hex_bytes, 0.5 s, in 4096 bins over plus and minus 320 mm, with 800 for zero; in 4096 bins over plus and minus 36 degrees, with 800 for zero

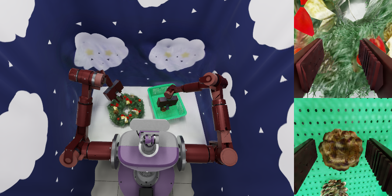R 168 1218 658, -12 99 -6, -97 -13 -22, 51. L -219 1132 699, 30 94 -17, -56 3 -82, 37. Camera 1246, 1 84 53, 100 -1 0

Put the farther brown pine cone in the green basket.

8199114848207E881C72E8008008008008008009BD
